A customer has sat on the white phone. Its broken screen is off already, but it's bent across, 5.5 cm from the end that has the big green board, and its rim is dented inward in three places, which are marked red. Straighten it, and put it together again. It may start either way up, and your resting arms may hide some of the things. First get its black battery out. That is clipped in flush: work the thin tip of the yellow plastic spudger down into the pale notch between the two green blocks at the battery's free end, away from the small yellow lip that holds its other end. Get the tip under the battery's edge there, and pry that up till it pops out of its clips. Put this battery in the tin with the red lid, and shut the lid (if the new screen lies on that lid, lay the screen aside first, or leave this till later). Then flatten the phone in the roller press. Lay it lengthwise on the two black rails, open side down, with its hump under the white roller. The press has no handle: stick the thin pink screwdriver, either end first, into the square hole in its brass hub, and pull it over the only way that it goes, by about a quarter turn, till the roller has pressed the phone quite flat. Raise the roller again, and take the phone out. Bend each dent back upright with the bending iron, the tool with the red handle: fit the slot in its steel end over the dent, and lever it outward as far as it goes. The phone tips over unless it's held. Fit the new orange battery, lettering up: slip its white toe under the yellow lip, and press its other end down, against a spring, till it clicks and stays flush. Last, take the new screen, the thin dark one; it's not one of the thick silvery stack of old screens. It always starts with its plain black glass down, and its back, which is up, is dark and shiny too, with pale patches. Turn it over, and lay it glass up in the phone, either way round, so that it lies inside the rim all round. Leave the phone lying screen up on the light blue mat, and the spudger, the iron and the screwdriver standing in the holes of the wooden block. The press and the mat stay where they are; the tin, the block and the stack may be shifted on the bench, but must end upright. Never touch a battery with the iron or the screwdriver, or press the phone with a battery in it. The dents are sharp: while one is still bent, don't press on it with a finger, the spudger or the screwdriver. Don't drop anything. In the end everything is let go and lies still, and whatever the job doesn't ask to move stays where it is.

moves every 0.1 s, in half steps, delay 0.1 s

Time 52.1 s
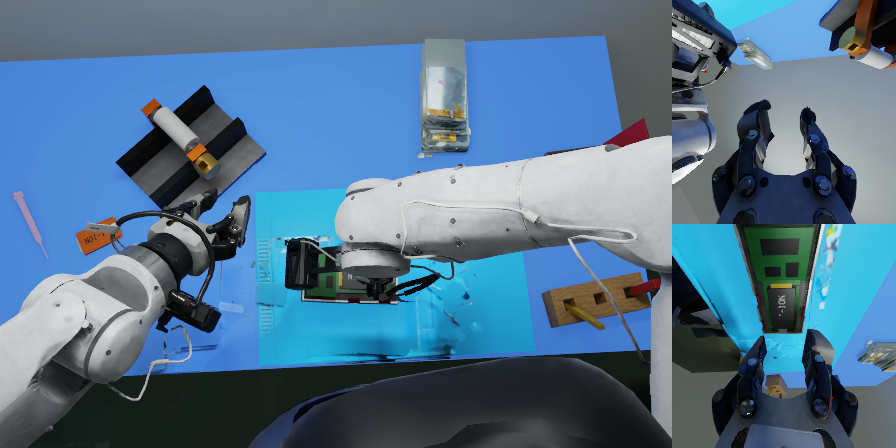C575 R518733294504600501502499600051e573615285 L472688307542560568411513544037e390639207

R496500497
R497500495
R497500495
R496500497
R496500497
hold
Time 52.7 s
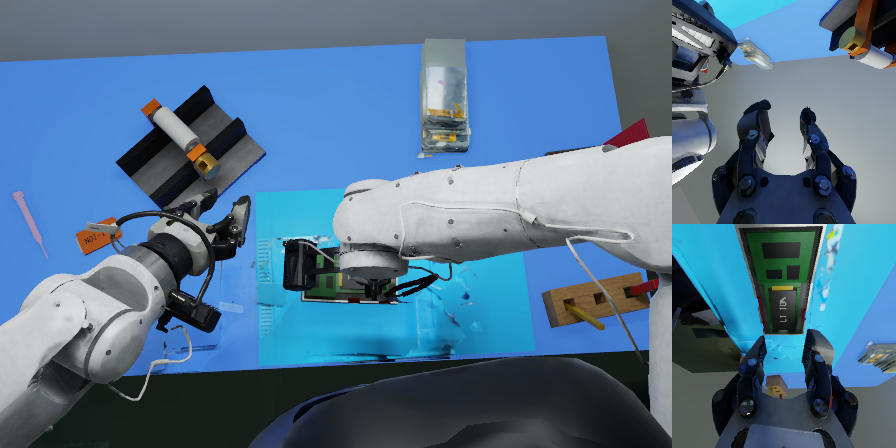C575 R518733293503600501502499600051e572615285 L472688307542560568411513544037e390639207

hold
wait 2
R500516500
R500530498
R502536498
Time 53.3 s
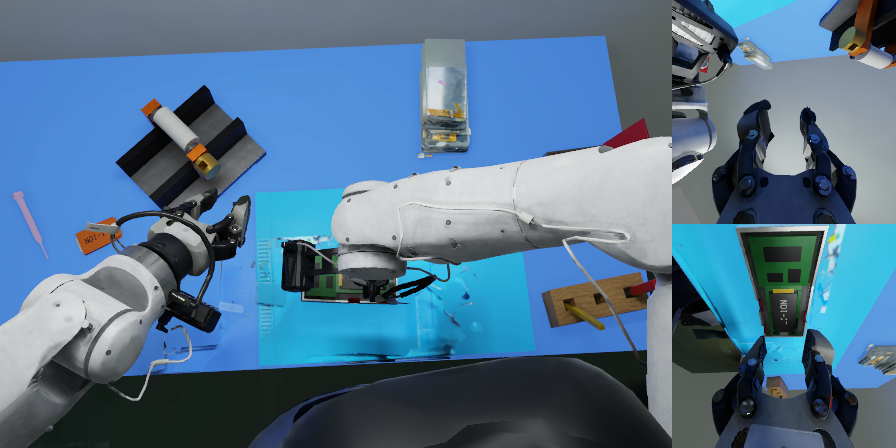C575 R517734293503600501502499600051e572616285 L472688307542560568411513544037e390639207

R504532499
R504526501
R504514501
R504512501498502500500e484496497
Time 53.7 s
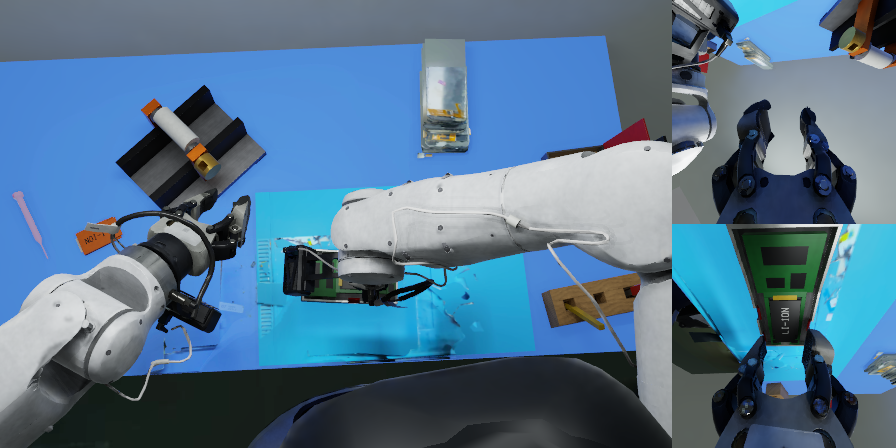C575 R517740293503600500502500600051e570620286 L472688307542560568411513544037e390639207

R502514502e482496497
R505514505
R504514503
R504516499
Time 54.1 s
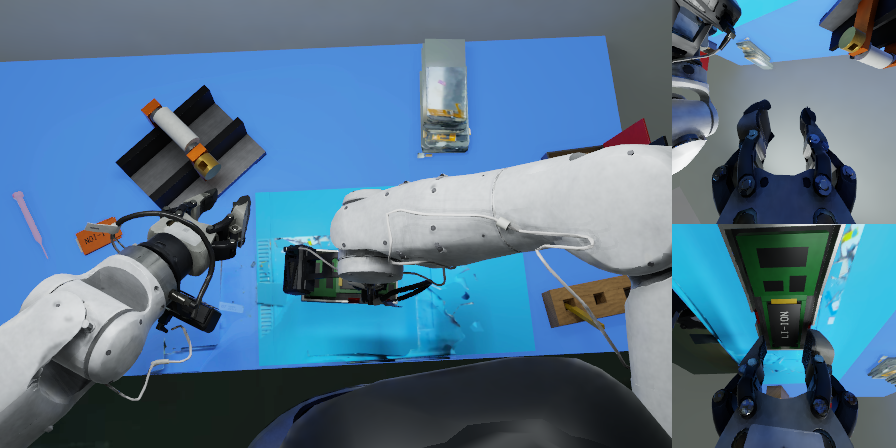C575 R517742293503600500503500600051e568620285 L472688307542560568411513544037e390639207

R502512500
R504506503500500498460e488494498
R504502503502500498460e489492496
R503500505502498500461
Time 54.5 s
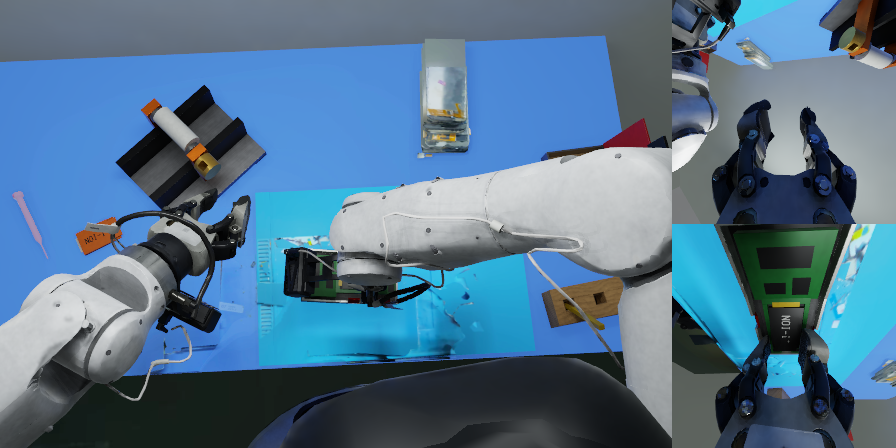C575 R517744292503600499503501600038e566621285 L472688307542560568411513544037e390639207

R502498502500500500464
R502498502500500500464
R502500502500500500464
hold
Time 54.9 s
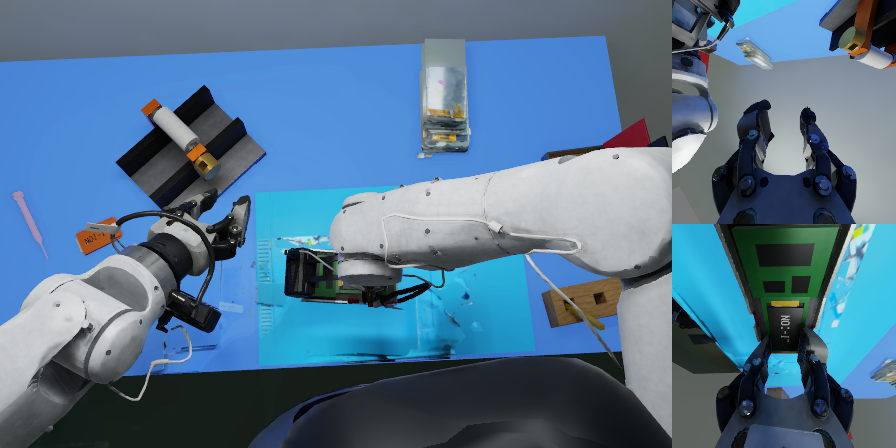C575 R517744292504600499503500600037e566620285 L472688307542560568411513544037e390639207

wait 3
R506498501
R512498502
R510482500
R507468497
R519462505
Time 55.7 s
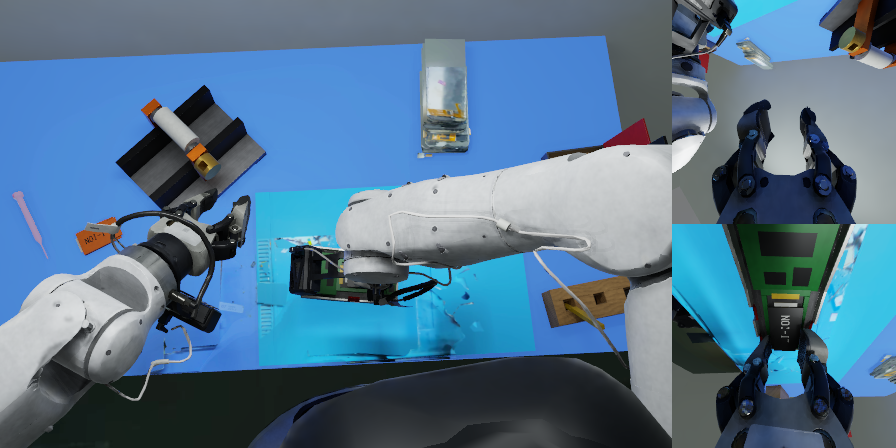C575 R520742293504600500503500600037e568618285 L472688307542560568411513544037e390639207

R533462512500498502490
R551478523501496504490
R562492527
R571498526498498502490
